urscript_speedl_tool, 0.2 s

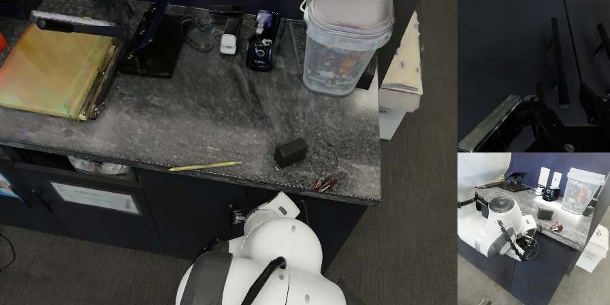R 80 993 464, 3 83 55, -100 0 5, 45. Camera 1110, 0 83 56, 100 0 0

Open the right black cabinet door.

speedl(in_tool([0.004, 0.007, 0.004, -0.04, -0.01, -0.02]), a=5)
rq_move(240)
